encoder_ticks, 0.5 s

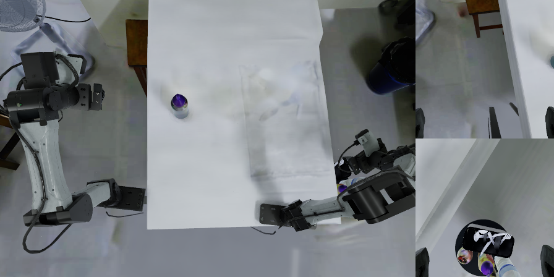R joints -55 109 69 -49 -27 -96, 254 -539 45, 38 25 -89, 64 -77 5, 91. L joints 13 76 98 -84 6 12, 271 357 318, 47 0 -88, 0 -100 0, 98. Camera 2 0 1081, 23 0 -97, 11 -99 2
1420,3288,2831,1486,1739,960,91,2197,2917,3163,1090,2115,2184,98

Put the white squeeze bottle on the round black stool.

1734,3026,2686,1440,1859,1278,92,2197,2917,3163,1090,2115,2184,98
